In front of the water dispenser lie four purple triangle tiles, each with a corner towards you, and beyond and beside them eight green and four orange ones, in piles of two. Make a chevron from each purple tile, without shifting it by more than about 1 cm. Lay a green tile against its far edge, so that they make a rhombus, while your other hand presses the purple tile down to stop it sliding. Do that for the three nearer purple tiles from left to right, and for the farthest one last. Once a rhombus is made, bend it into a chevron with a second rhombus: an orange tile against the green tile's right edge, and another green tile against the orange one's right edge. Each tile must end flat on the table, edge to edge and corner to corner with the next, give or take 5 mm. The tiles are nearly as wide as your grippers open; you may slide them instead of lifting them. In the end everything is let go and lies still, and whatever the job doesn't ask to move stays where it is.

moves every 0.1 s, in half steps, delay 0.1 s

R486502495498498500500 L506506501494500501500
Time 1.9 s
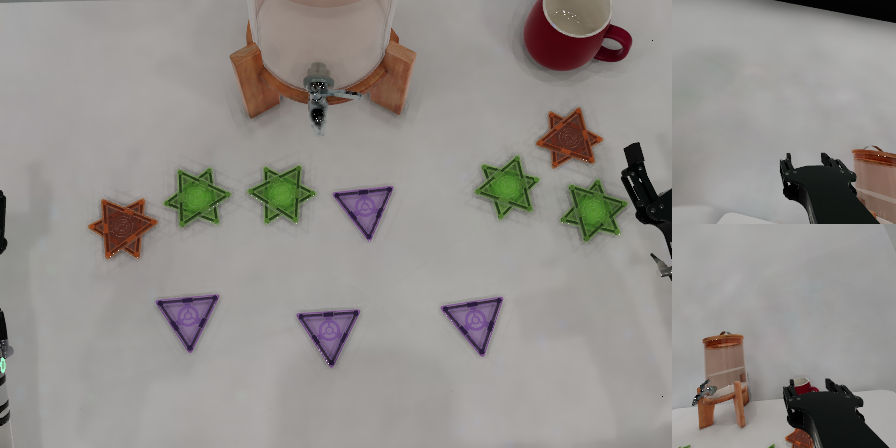C575 R582695325476491597595517526062e587656224 L416670309494461592598478497062e433657209

R473504490496496498500 L510512505488500501500
R456508482492492499500 L512522503482500502500
R446510478488490499500 L516528505476500502500
R432512474486488497500 L525530508470502503500
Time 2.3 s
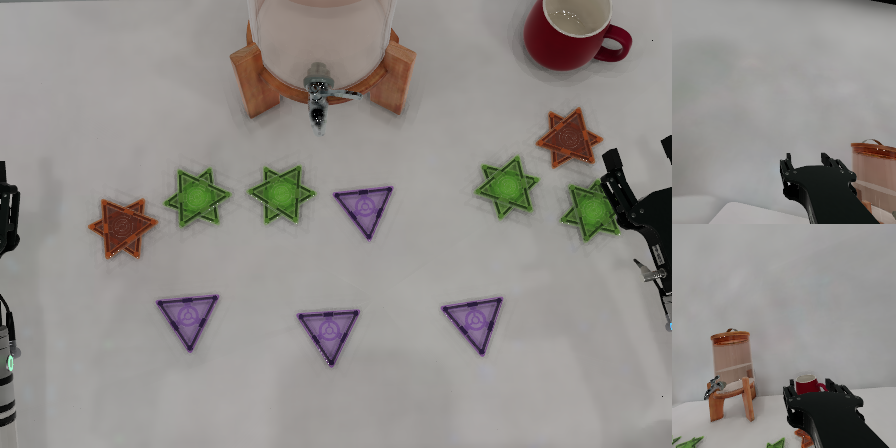C575 R573696323470496595594518530062e588657215 L420673311495472596598479499062e432657198

R423514468486488497500 L529534508466502503500
R413514465484486497500 L533536509462502503500
R405516464482484496500 L537540513460502501500e496488452
R399514462482482496500 L541540515458502502500e505492465
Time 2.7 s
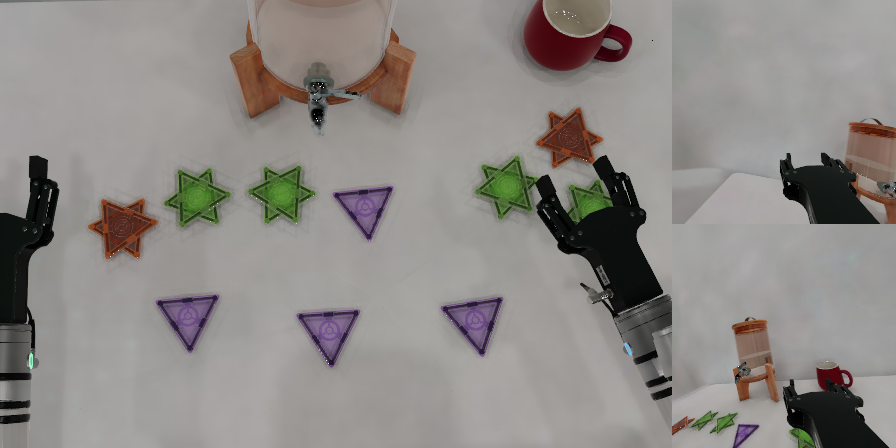C575 R554699316460508591590519538062e589656204 L427680314497498600598482502062e434656187

R396516461480482496500e514488473 L545542514454502502500
R390518461480482496500e515490483 L548542516454502502500
R388518459478482496500 L550542518452502500500
R384520460477480494500 L554542522452502502500
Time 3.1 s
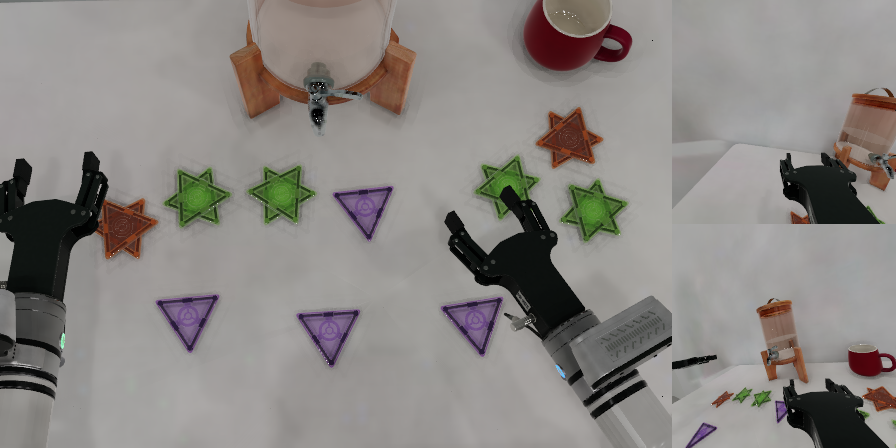C575 R530703308448523582585524547062e590654200 L436691317498533594599486507062e439657187

R382518460479478494500 L560538523454504502500
R382518460480478496500 L562540523454504500500e504512600
R380518462480480496500 L556536525454504502500
R383520464480480496500 L550534526454506508500
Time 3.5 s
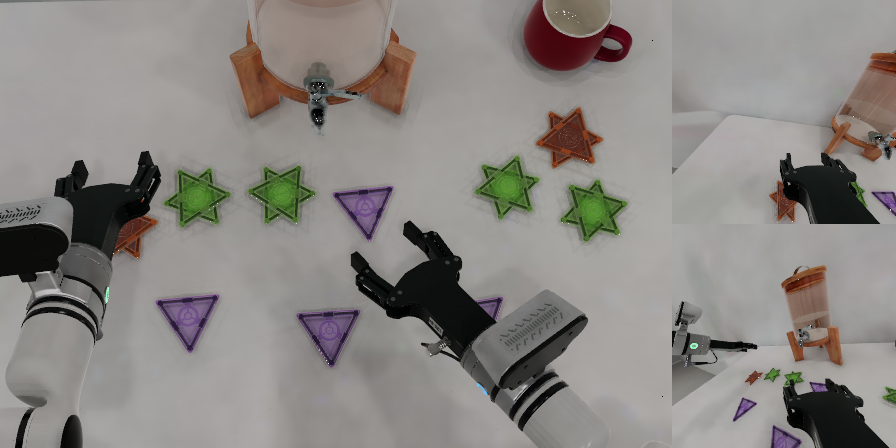C575 R506708299438538569579528555062e589655205 L446701321499564577599490510062e445659205

R383518464480480498500 L554536524456506504500
R391520467482480498500 L554536522458506504500e473458629
R393520467484480497500 L544534518460506503500e470446625
R405522470484482497500 L526530520464506507500
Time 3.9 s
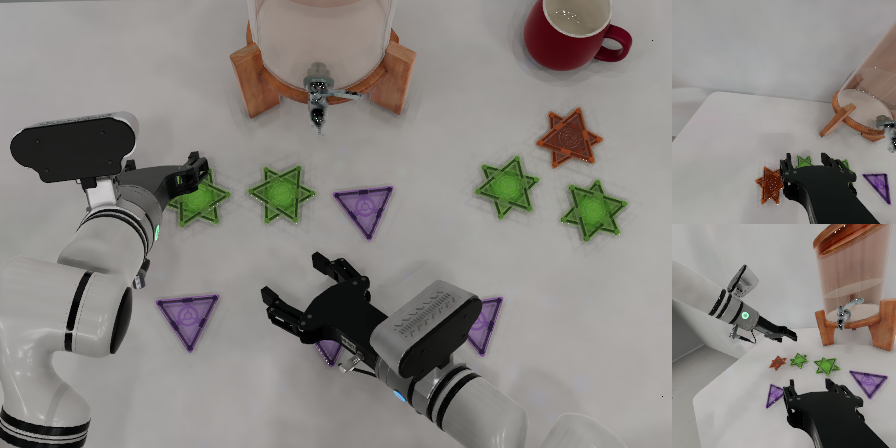C575 R484713292431548553571535561062e584658218 L456710324499585552599495509062e444653229

R411520471486484497500 L526528518468504505500
R426520476488486497500 L527526514472504502500e511436583
R432520478488488497500 L521522512476502502500e514432575
R450518484492492497500 L511514513482502503500
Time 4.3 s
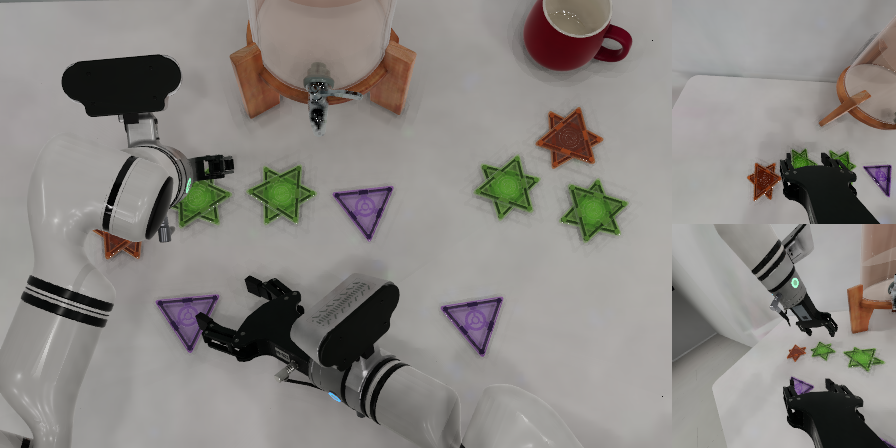C575 R469718287427555541566540563062e577658229 L461717325498595532600499509062e445642247

R459514485494492499500 L511510511486502501500
R479508492 L509504507494500501500
R492500499 L502496506
hold
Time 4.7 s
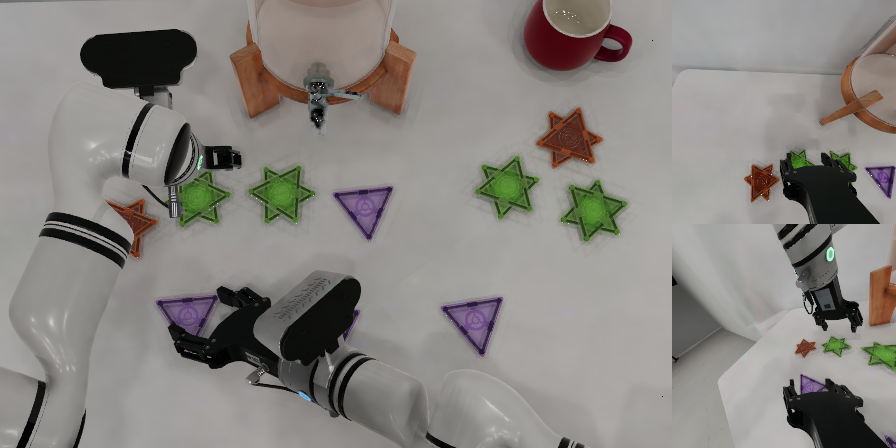C575 R464720285426556537564541565062e573658233 L462719327498596527600500508062e449635253

hold
hold
hold
R500500498500500500460 L499520492504500500500
R500500498500500500460 L499534486508500499500
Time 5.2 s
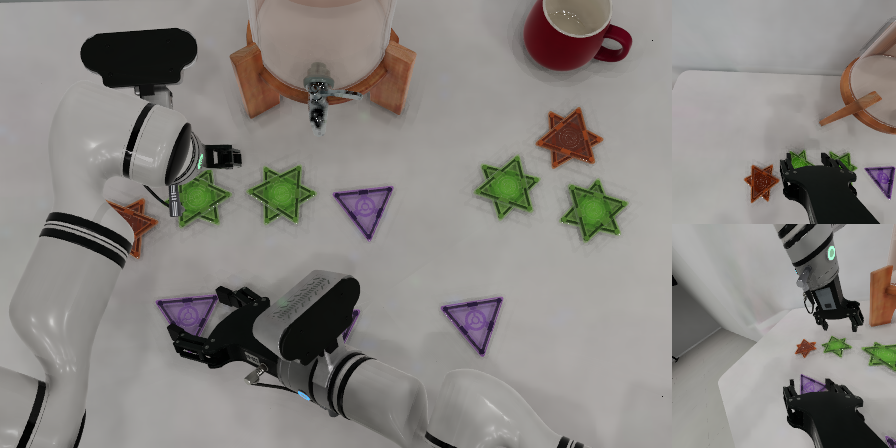C575 R464720285426556537564541565050e573658234 L462719327497596529600500508062e448636252

R500500500500500500460 L498542480506498499500
R500500500500500500470 L499532486506498499500
R500500500500500500482 L499518492
L500514496502500500500e484502495
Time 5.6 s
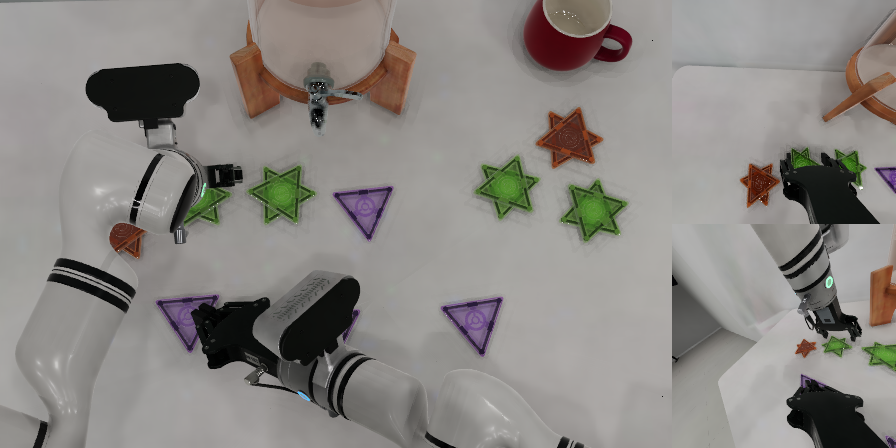C575 R464720285426556537564541565000e573658234 L462726324497595532600500509062e446642247

L500514500504500500500e482498500
L500512498
L503508494
L508504497
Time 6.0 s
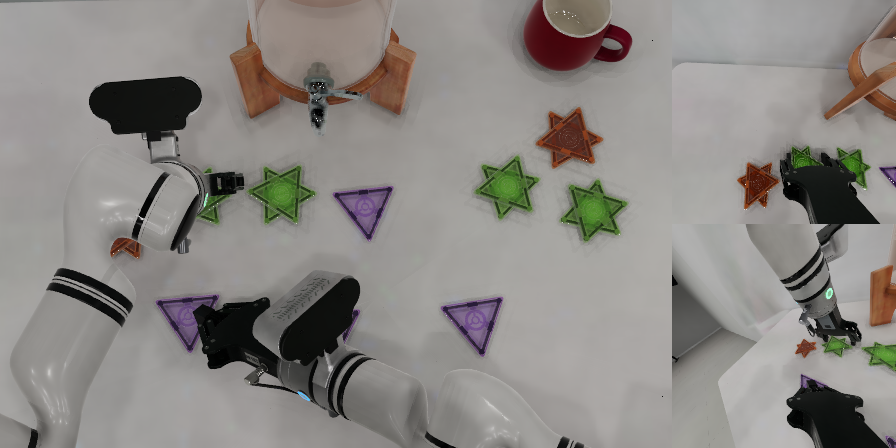C575 R464720285426556537564541565000e573658234 L462728324497594534600500509062e445642247

L503504492496500500500
Re503496512 L501502486e489490509
Re505496514 L503500488496500498500e487488509
L496498496
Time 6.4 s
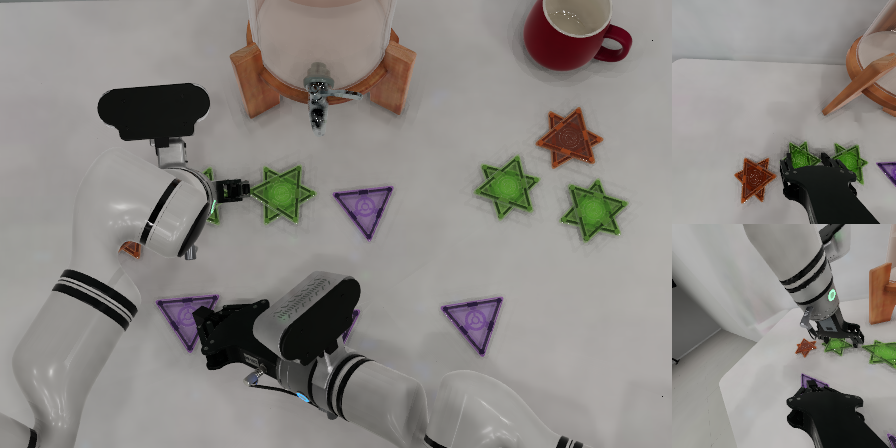C575 R464720285426556537564542564000e573658234 L464728321498595532600500509062e444642247

L494498501
hold
hold
hold
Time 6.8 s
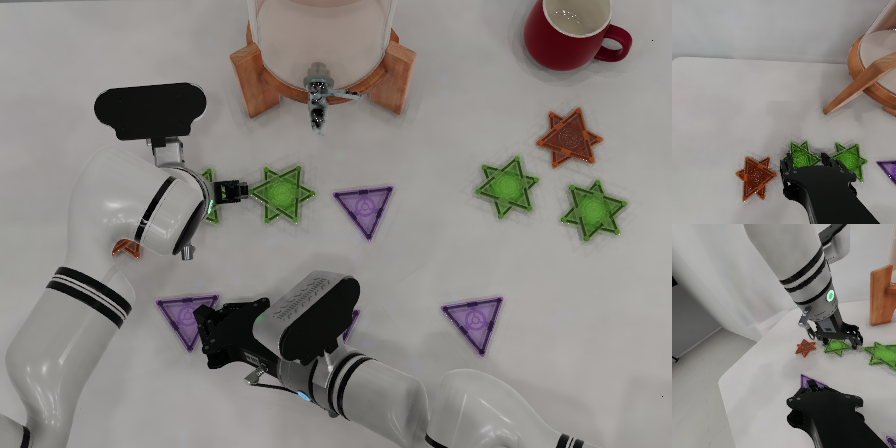C575 R464720285426556537564541564000e573657235 L463728321497595531600500509062e443641247

hold
hold
hold
R496498496500498502500 L500500500500500500491
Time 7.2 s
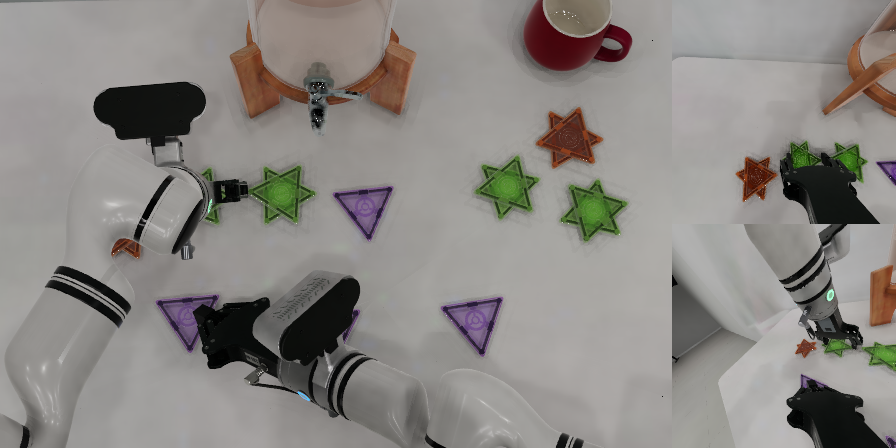C575 R464720285426556537564541565000e573657235 L463728321498595531600500509062e443641247

R490496495 L500502500500500500491
R485502491502496504500 L500502500500500500495
R479508488502492506500 L500500498500500500495
R483516489502492506500 L502484498500500500495
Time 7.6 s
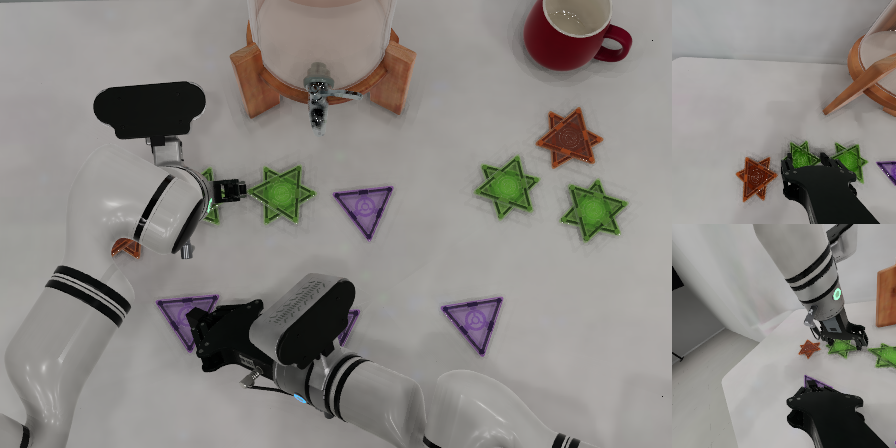C575 R461720283423553535560542568000e572657236 L463728321498595531600500509059e442641247

R485518493502492506500 L500468500500500500505e479484510
R489518493502494504500 L497468488500510498500e458490498
R494514497500496502500 L492470475500520498500
R490520497 L487482445498530496500
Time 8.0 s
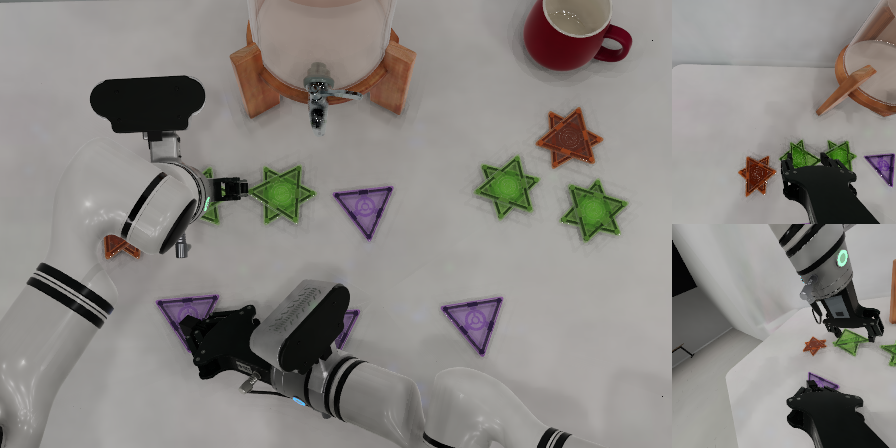C575 R459724282420551533556543571000e569657237 L464722319501595531600498501059e436640245

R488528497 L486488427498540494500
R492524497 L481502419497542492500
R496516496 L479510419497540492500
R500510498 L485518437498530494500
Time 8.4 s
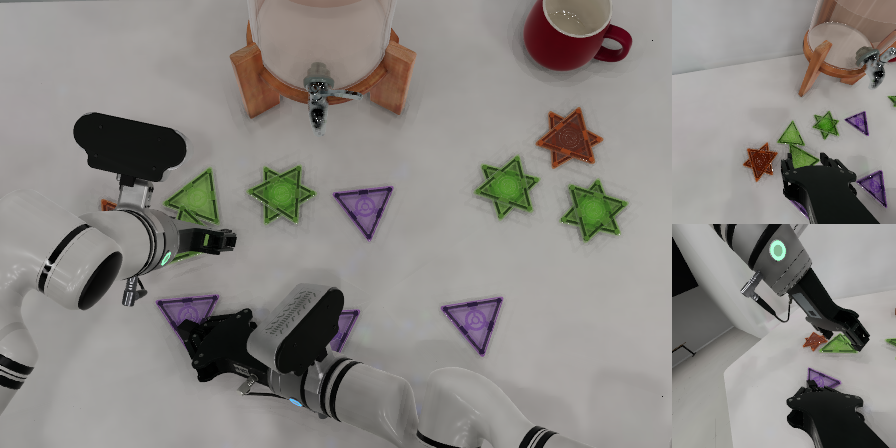C575 R458728282420551532556543571000e566657237 L462720304516595527595493469054e424643236

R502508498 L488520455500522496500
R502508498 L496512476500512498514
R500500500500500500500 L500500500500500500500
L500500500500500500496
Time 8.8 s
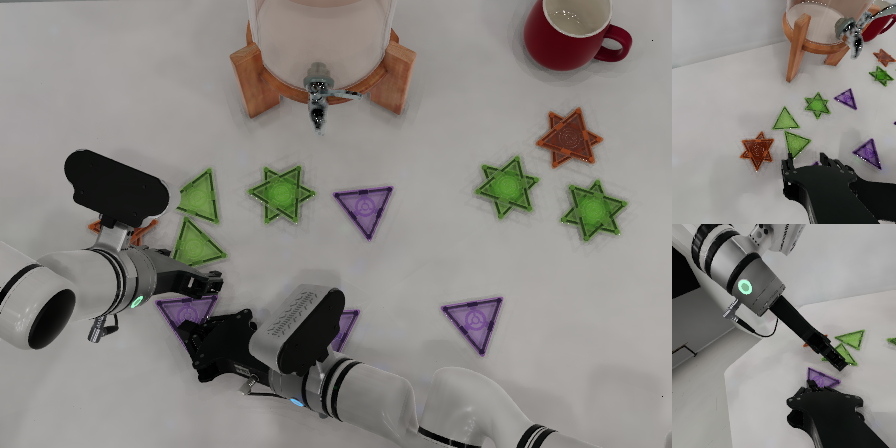C575 R458728282419550532555543571000e566657237 L461723298520595526591492461061e418643230

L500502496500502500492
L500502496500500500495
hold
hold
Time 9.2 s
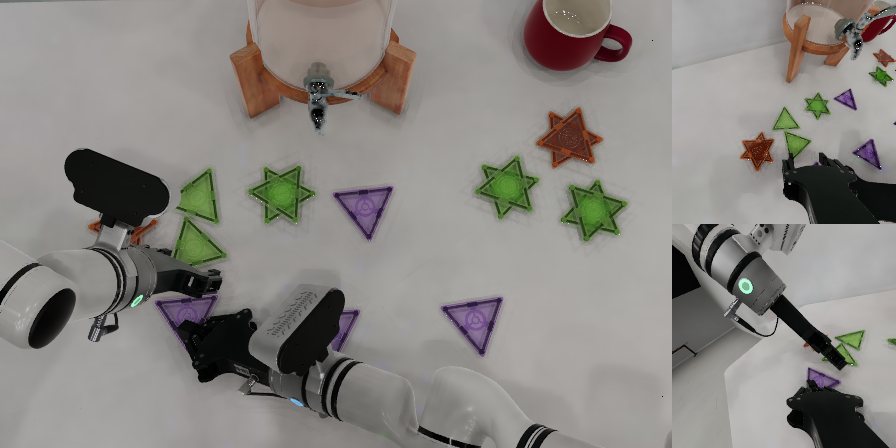C575 R458728282420550532555543572000e566657238 L461723298520595526591492460054e419643231

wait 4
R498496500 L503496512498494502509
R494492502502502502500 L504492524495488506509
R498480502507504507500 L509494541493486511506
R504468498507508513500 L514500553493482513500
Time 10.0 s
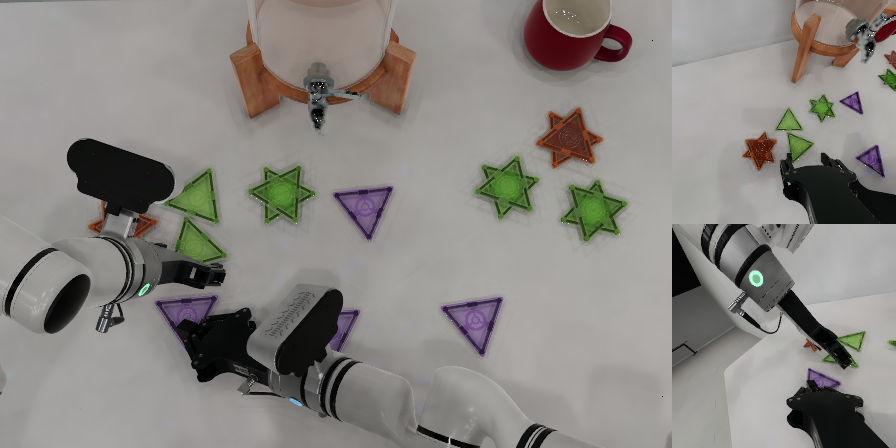C575 R458727282419548533555541573000e567657236 L460723302513596523595495468061e423642236

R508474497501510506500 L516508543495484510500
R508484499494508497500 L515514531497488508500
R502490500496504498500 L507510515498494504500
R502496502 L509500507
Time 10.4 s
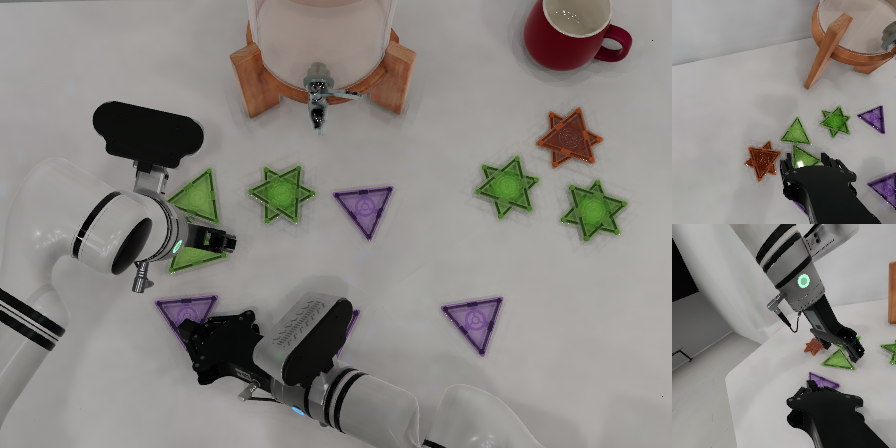C575 R459723282420548536557542570000e569659231 L462725309505598521597500478061e431640244

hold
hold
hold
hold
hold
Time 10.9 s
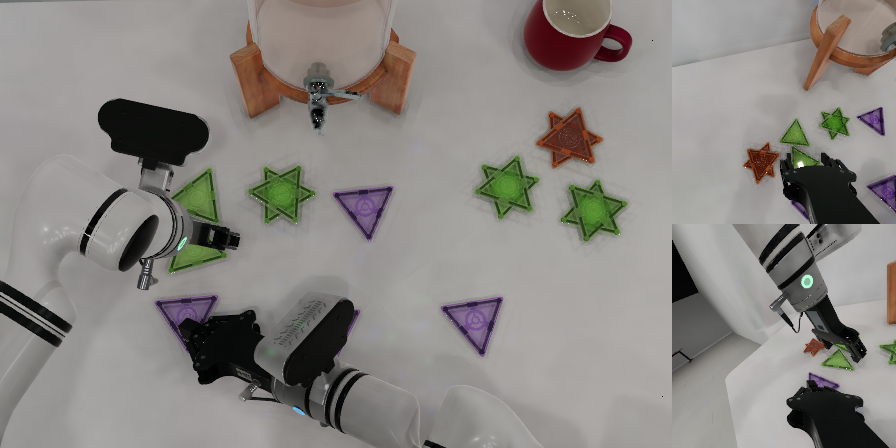C575 R459723282420547537557542570000e569659231 L462725309505598521597500477061e432640245

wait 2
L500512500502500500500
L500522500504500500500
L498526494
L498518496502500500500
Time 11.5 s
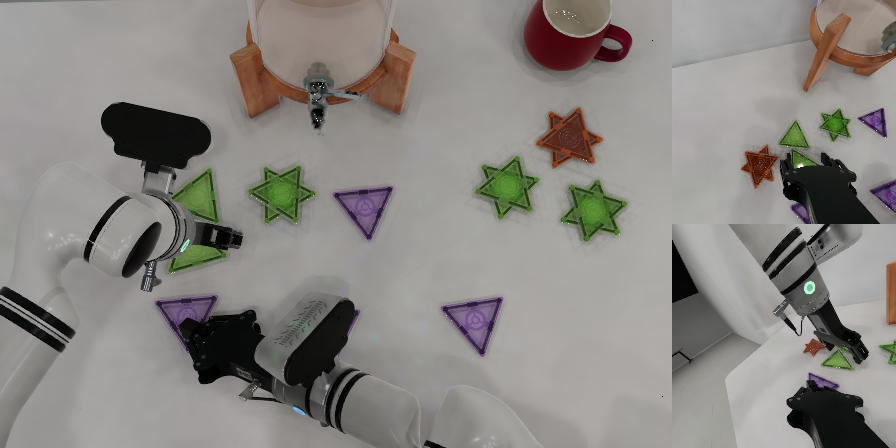C575 R459723282420547537557542570000e569659231 L463728309506597523597500477061e432641244

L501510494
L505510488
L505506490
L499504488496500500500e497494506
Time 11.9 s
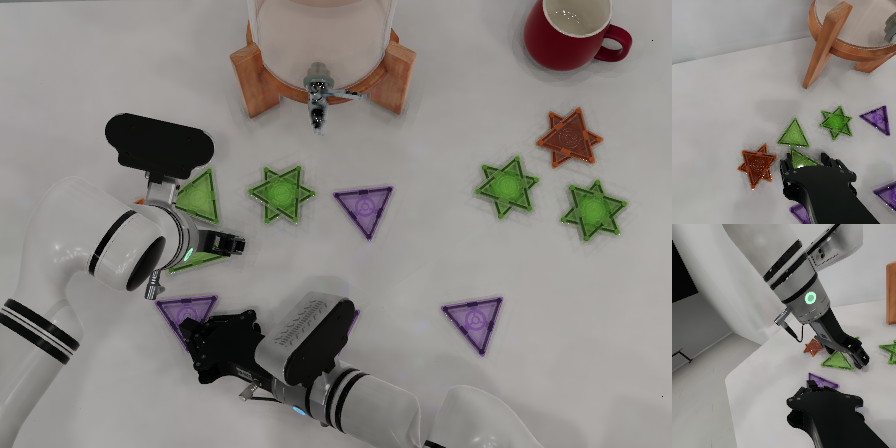C575 R459723282420547537557542570000e569659231 L464729308506597524597500477061e432642243

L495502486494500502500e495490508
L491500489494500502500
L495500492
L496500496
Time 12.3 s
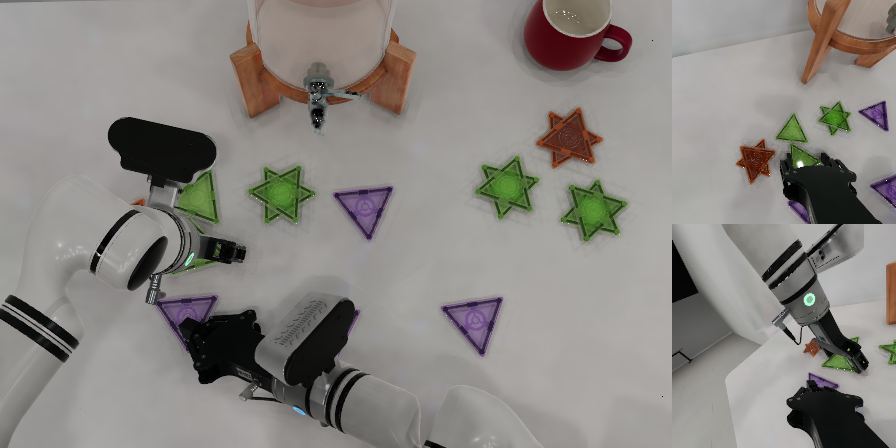C575 R459723282420547537557542570000e569659231 L463730306505598521597500477061e431641243

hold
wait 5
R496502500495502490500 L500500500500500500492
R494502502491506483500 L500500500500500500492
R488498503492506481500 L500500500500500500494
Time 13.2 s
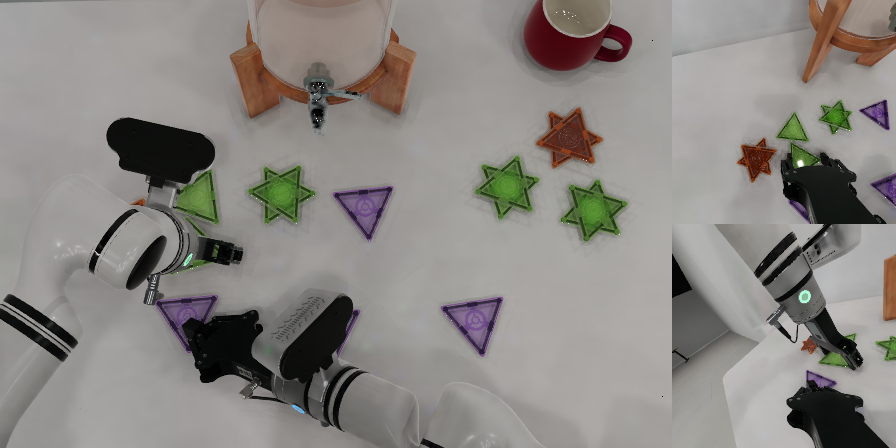C575 R460724282424554536562544564000e568658233 L463729306505598521597500477059e431641243

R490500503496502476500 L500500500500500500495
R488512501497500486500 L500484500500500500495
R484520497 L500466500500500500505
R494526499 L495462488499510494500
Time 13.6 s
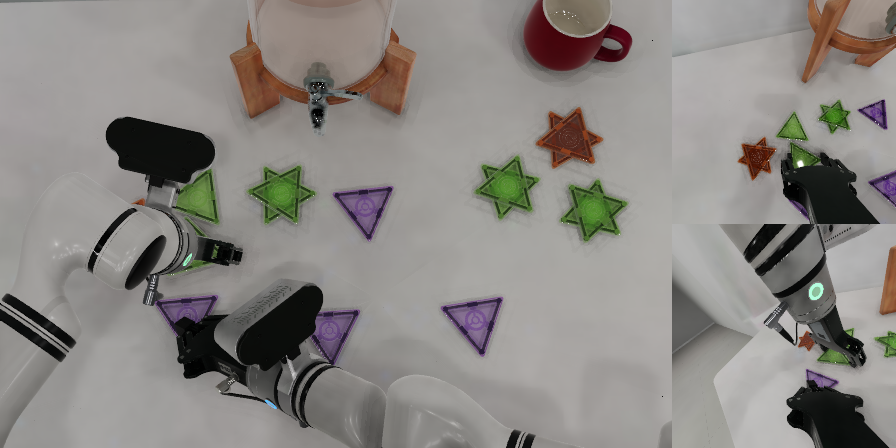C575 R458727282431562536568541561000e565656240 L463726305505598520597500477059e429640243

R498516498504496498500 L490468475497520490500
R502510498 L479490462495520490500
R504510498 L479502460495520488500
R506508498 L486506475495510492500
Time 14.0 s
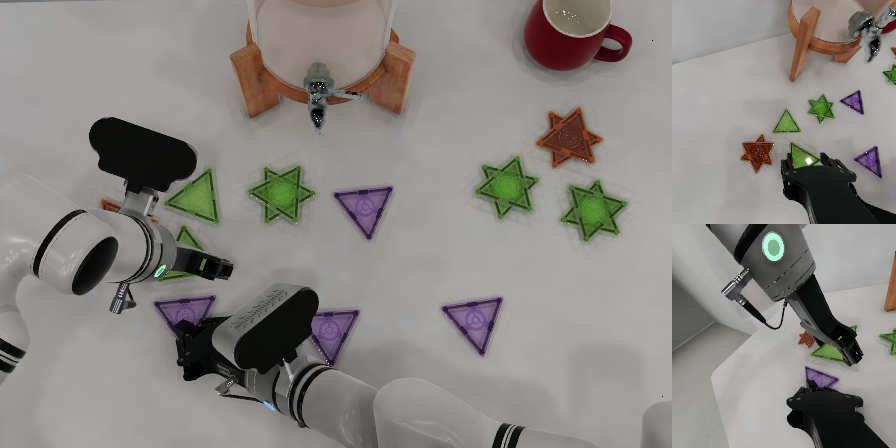C575 R457729282430562536567540563000e563655242 L462723298516598516591492460059e423639240

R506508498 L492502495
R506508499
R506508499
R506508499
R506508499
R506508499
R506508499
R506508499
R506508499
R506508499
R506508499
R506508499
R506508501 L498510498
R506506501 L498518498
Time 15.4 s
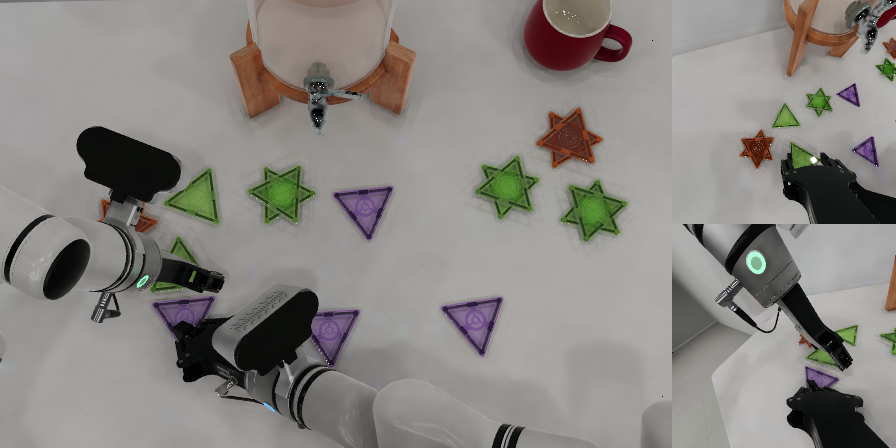C575 R457729282430562535567540563000e563655242 L460723298517597516591491461059e421639238

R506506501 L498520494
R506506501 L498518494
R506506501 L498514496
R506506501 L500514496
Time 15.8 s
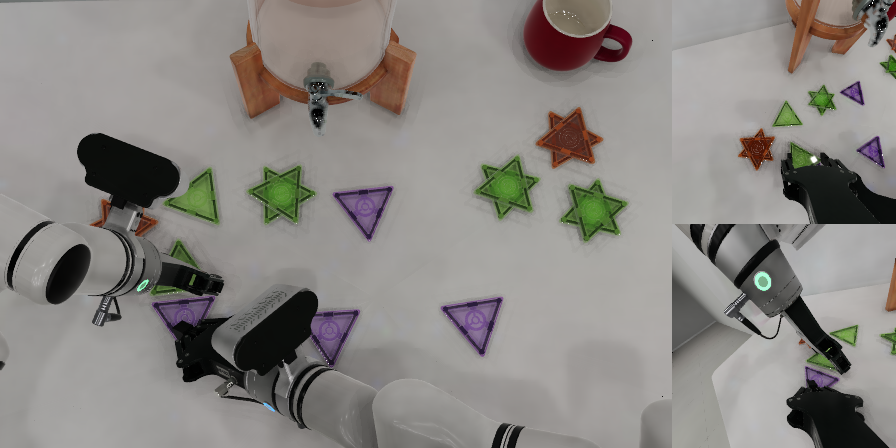C575 R457729282430562535566540563000e563655242 L460727298517597515592490461059e422640237

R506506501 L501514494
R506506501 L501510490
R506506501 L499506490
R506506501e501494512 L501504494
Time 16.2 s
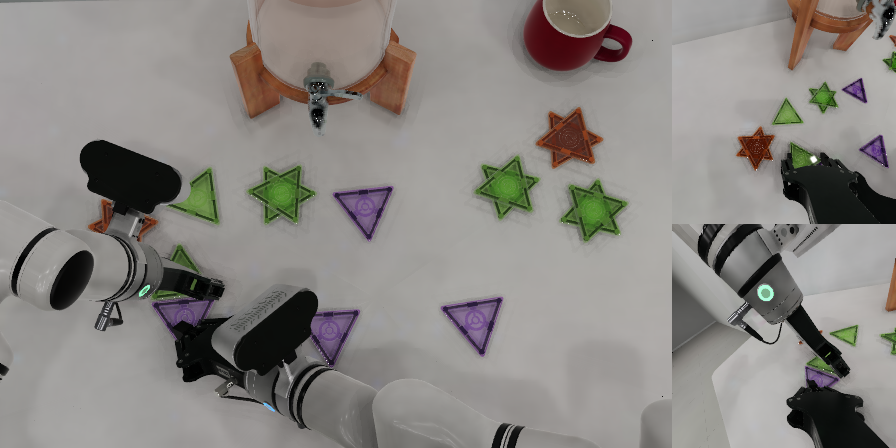C575 R457729282430562535566540563000e563655243 L460728296517597515591490461059e422641237

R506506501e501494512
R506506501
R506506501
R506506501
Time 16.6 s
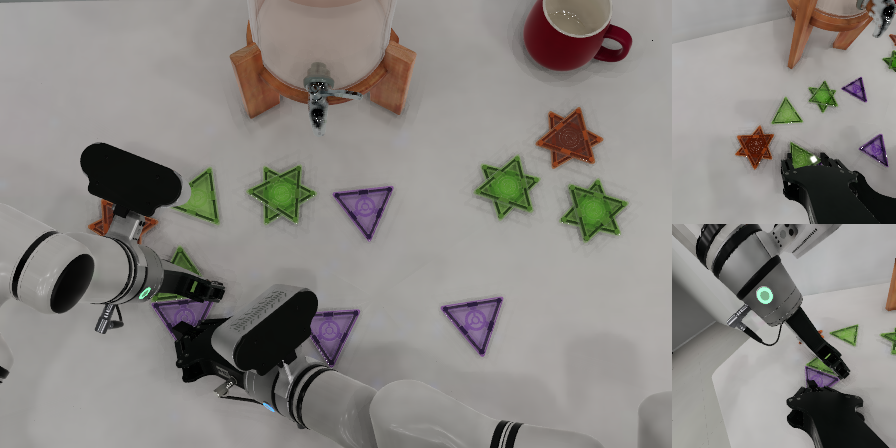C575 R457729282430562535567540563000e563654244 L460729296517597515591491461059e422641236

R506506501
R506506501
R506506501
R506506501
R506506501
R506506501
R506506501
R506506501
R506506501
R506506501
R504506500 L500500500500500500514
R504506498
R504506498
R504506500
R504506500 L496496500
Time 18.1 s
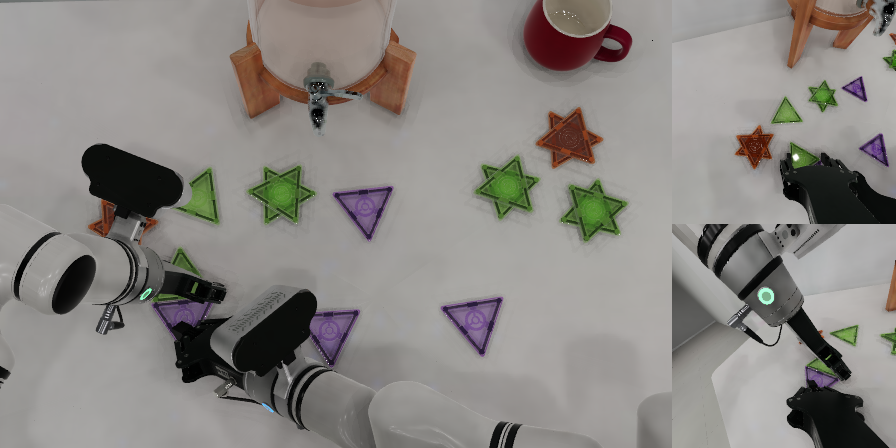C575 R457729282430562536567539563000e563654244 L460729296517597515591491461061e422641237

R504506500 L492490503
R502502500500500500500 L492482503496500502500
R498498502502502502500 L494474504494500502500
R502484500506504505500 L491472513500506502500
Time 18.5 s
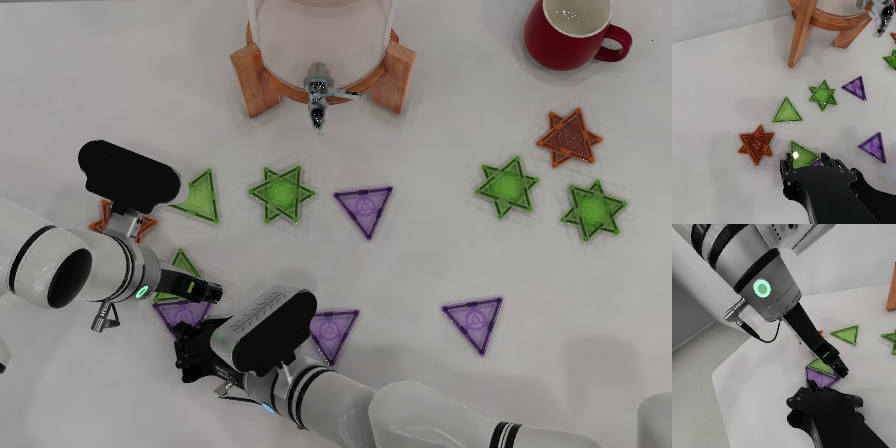C575 R457729282430561536567540563000e564655242 L460726296516598513591490460061e421640238

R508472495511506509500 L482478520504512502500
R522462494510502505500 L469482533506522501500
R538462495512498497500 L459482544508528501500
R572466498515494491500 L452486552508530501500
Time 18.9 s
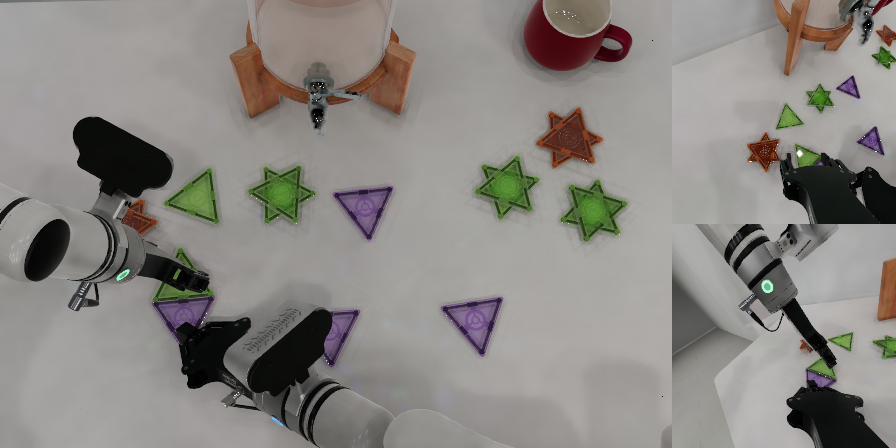C575 R461722281429556542566535566000e571656239 L454722301517598514583493445061e420636241

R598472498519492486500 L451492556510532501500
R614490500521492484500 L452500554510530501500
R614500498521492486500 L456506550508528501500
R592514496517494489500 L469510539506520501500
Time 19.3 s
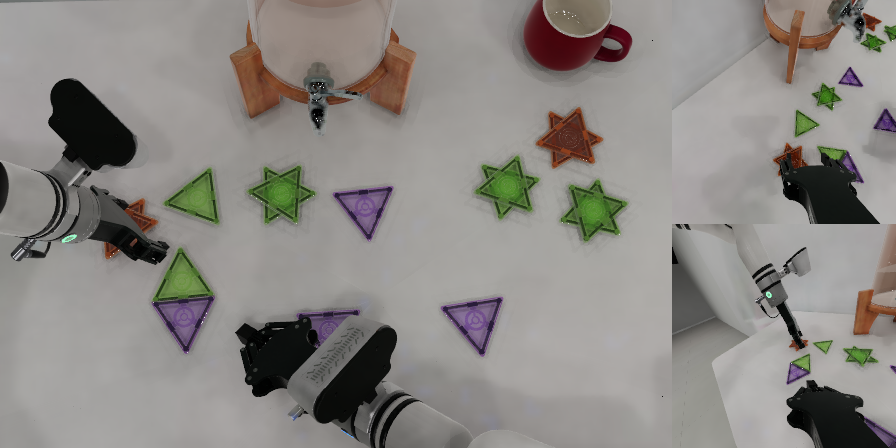C575 R482719280431557546565519574000e586653238 L444723311519597515567499426061e421631246

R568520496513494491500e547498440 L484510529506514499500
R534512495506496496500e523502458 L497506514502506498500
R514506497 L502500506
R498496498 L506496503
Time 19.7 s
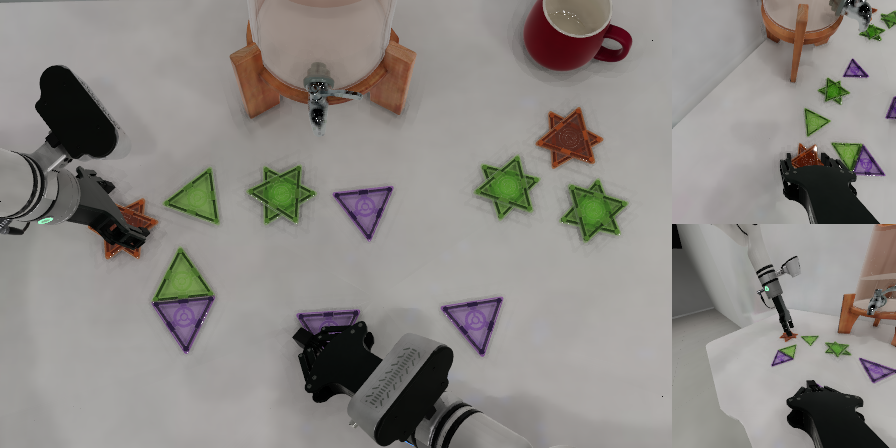C575 R491722279433557547564512576000e594652231 L442725314520597516563500422061e425629250

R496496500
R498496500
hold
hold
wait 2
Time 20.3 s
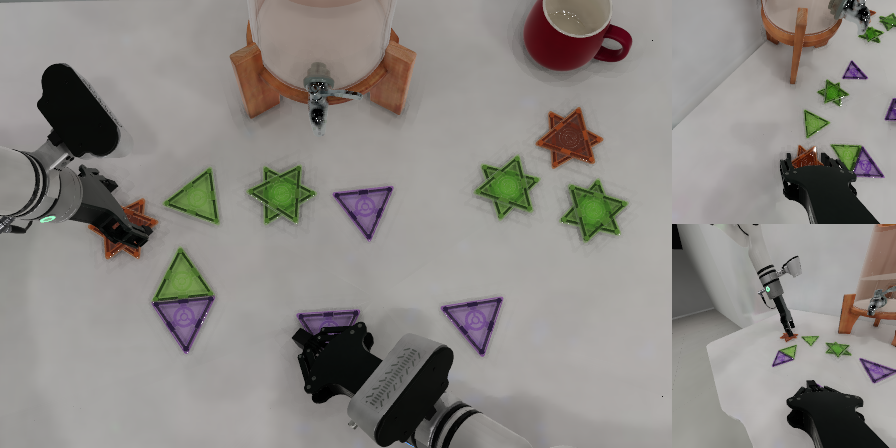C575 R490721279433557547563512576000e594652231 L442724315520597516563500422061e425629250

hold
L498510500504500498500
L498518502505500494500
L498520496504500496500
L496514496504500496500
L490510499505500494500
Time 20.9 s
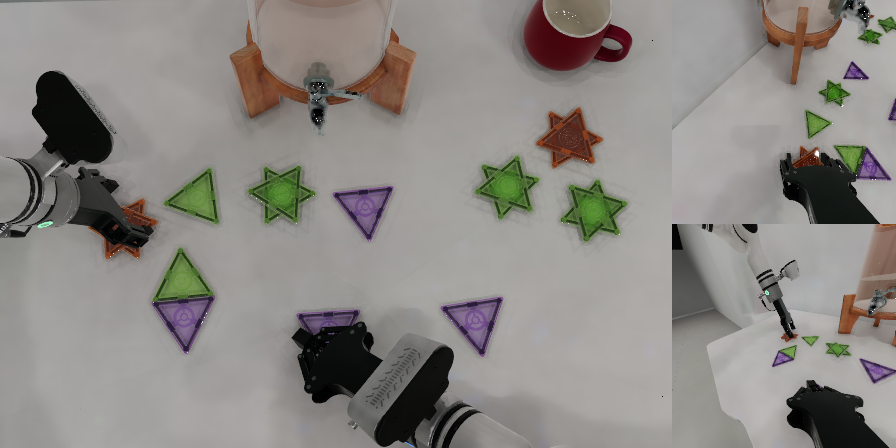C575 R490721279432557547563512576000e594652231 L442727315524595520561501421061e424631249

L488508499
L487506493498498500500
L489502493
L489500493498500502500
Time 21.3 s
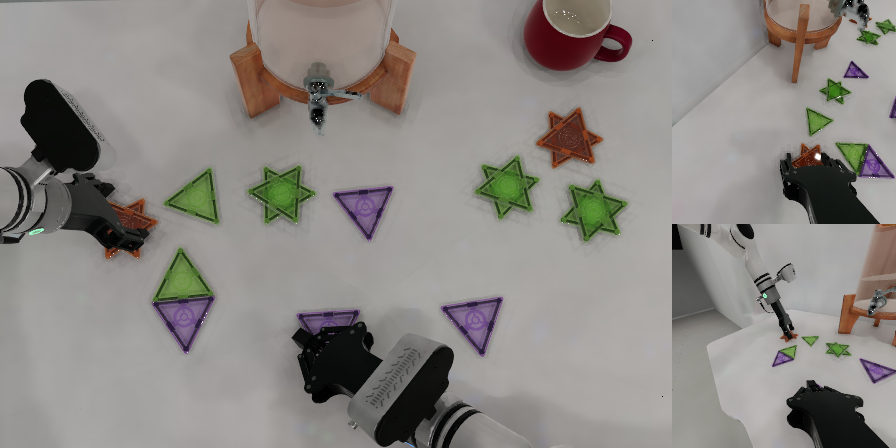C575 R490721279432557547563512576000e594652231 L440728315525595520562500422061e424631248

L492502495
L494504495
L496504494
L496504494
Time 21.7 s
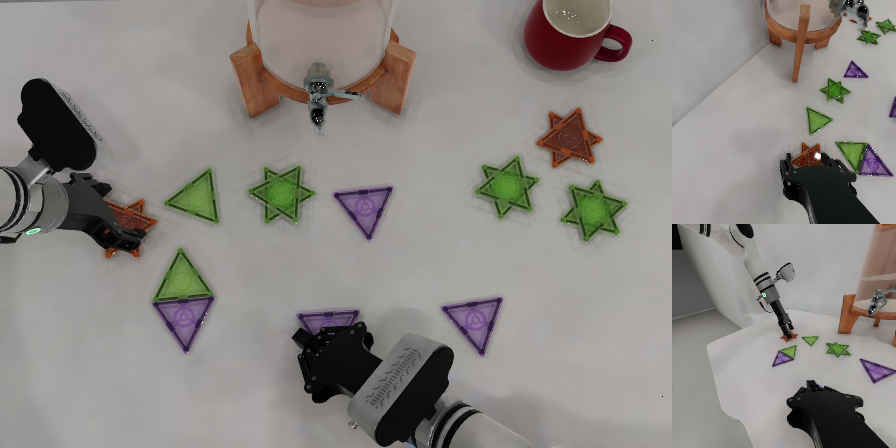C575 R490721279432557547563512576000e594652231 L440727315525595520563500422061e423631248

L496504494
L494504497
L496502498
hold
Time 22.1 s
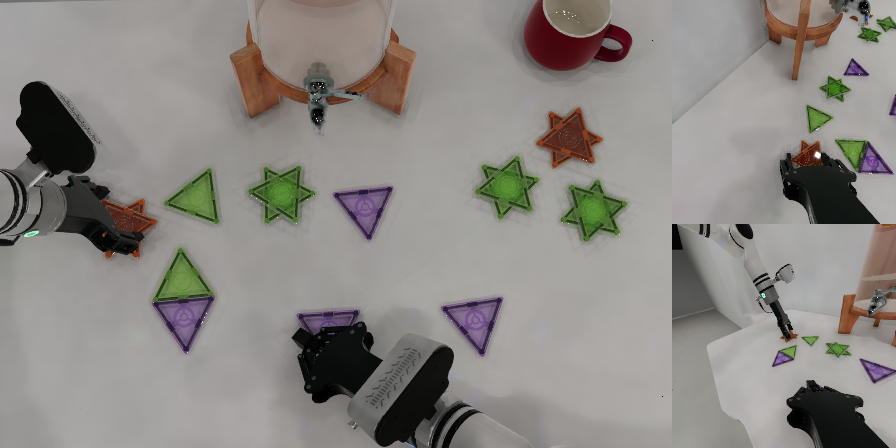C575 R490721279432557547563512576000e595652231 L439728314524595520563500422061e423631247

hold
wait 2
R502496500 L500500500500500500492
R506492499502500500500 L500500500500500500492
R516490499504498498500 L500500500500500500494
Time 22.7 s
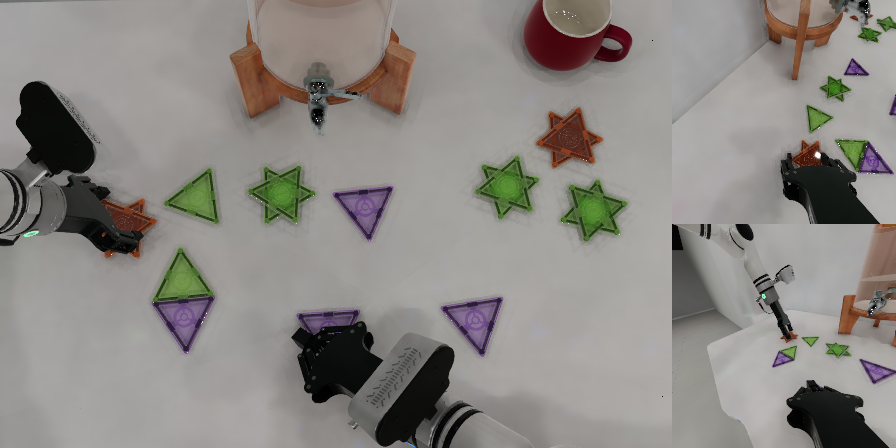C575 R490720280432556547563512577000e596651231 L439728314524595520563500422059e423631247

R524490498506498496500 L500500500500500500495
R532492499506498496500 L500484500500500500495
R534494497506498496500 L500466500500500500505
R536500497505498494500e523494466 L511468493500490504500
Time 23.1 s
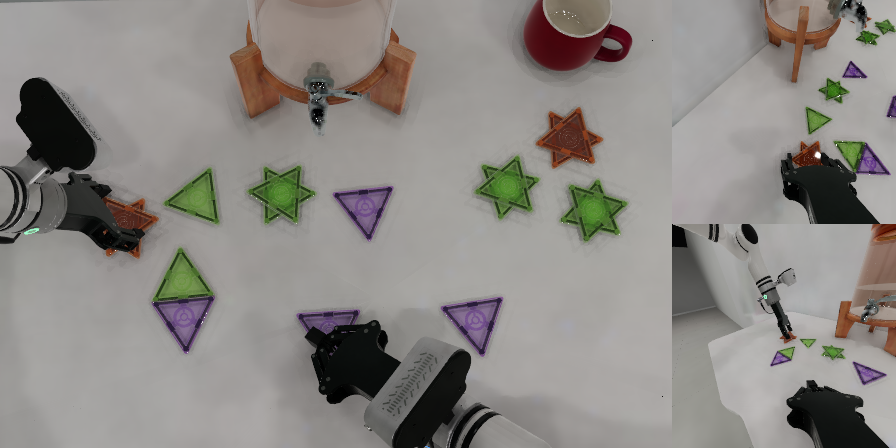C575 R496718279433556548562507578000e599650229 L440724315525595520563500422059e421631246

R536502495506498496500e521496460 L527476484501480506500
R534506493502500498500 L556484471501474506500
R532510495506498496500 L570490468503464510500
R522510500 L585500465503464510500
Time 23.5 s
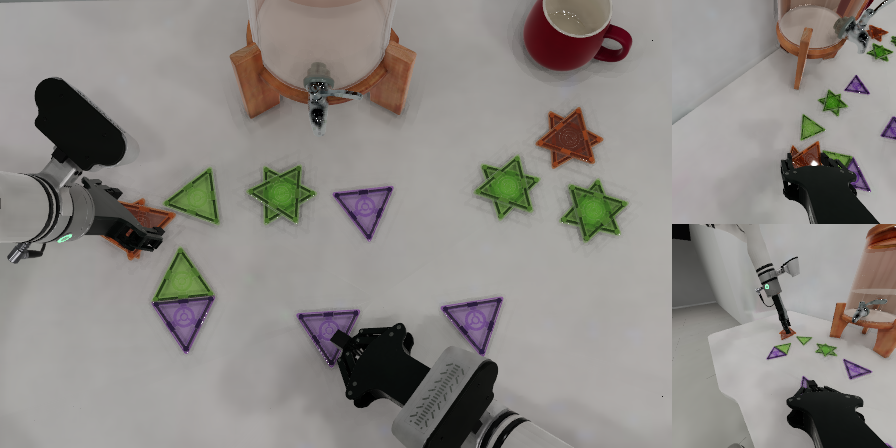C575 R501718279433556549560501580000e603648224 L449720311514596525580504440059e419635241

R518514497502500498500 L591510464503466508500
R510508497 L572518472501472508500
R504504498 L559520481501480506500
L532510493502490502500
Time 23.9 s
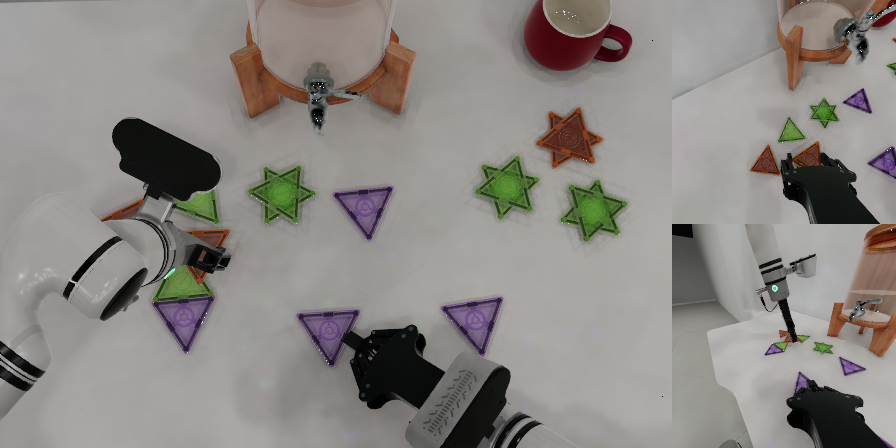C575 R504719279434556550560500580000e604648221 L463723305502596528591509460059e425640240

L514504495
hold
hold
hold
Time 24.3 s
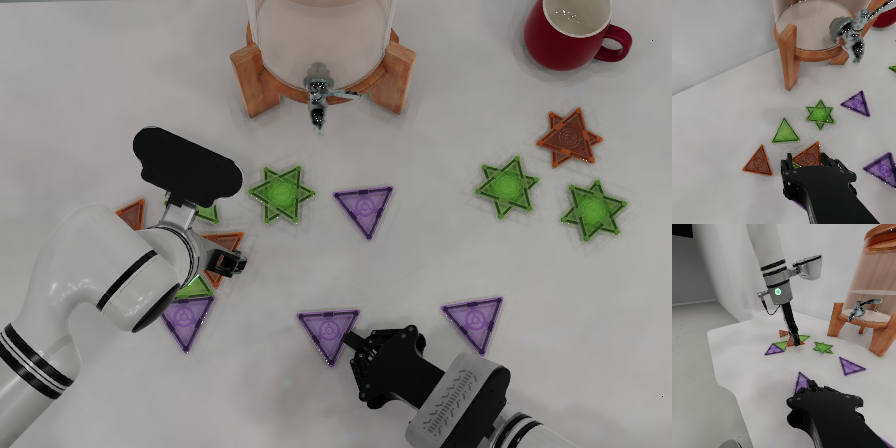C575 R504719279434556550560500580000e604648221 L465723304503596529591509460059e428642240

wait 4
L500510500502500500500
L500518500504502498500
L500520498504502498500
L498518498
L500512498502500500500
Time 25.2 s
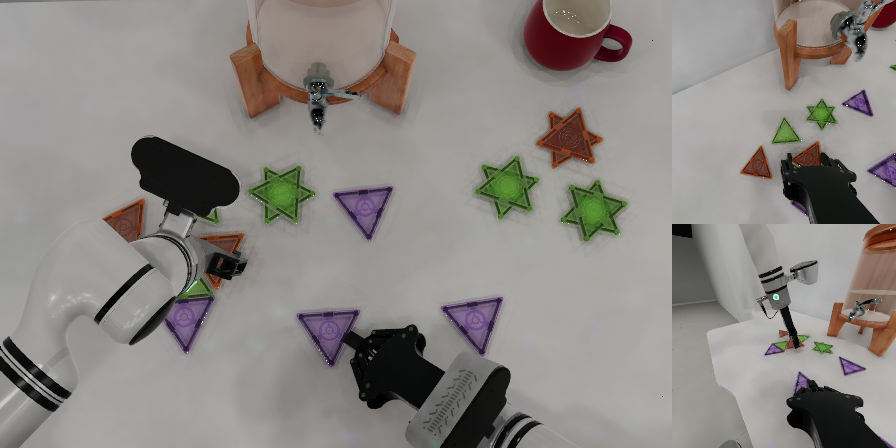C575 R504719279434556550560500580000e604648221 L465726305504595531591510460059e427643238

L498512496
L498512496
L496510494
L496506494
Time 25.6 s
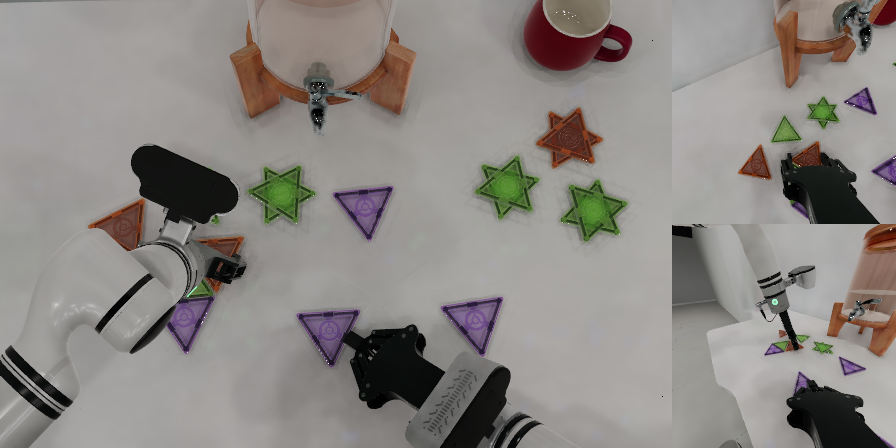C575 R504719279434556550560500580000e604648221 L464728304504595532591510460059e427644237

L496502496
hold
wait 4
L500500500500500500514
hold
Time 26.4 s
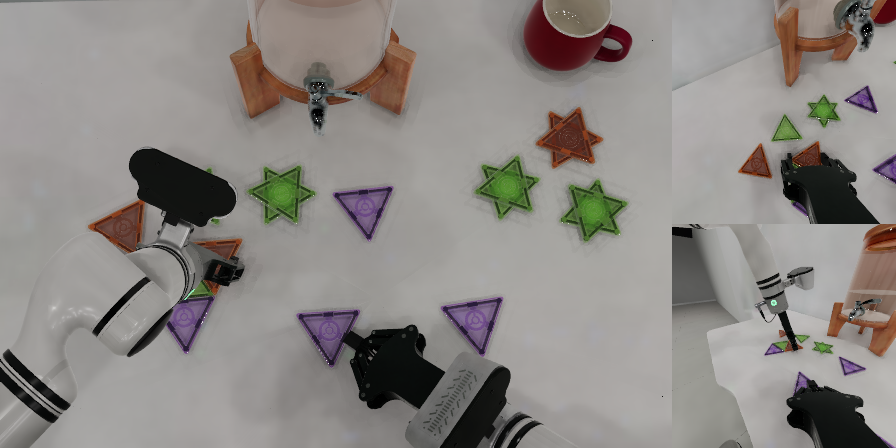C575 R504719279434556550560500580000e604648221 L464729304504595532591510460059e427644236

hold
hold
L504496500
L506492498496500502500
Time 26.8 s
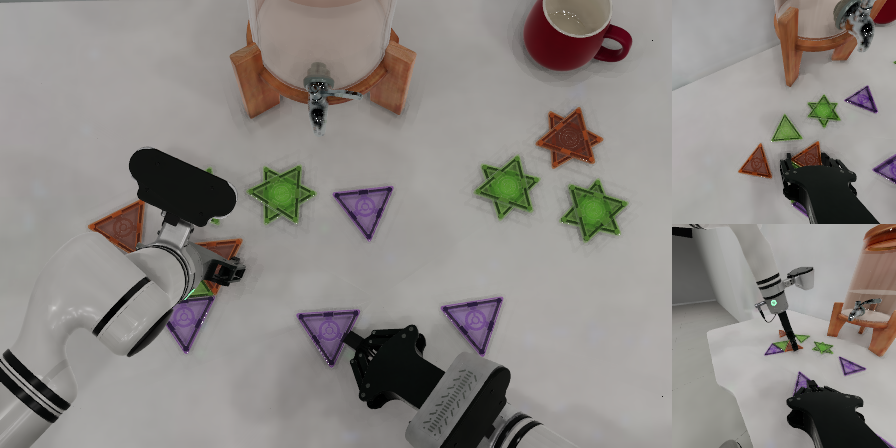C575 R504719279434556550560500580000e604648221 L464728304504595532591510460061e427644237

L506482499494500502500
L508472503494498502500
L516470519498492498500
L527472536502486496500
